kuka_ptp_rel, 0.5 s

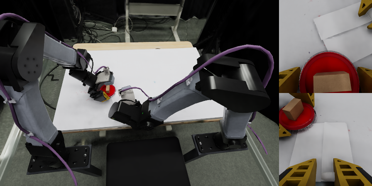R joints 76 117 55 5 45 45, 212 63 17, 78 21 -59, 28 -96 2, 21. L joints -10 112 58 -33 43 87, 292 142 13, -9 -67 -74, -99 14 0, 81. Camera -110 62 583, 55 -10 -83, -11 -99 5

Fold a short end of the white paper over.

R: PTP_REL {A1 -0.01, A2 0.44, A3 -0.11, A4 0.64, A5 -0.08, A6 0.15}
R: GRIP(21.3)
L: PTP_REL {A1 -1.85, A2 -2.44, A3 5.06, A4 -9.04, A5 -0.77, A6 1.09}
L: GRIP(70.1)
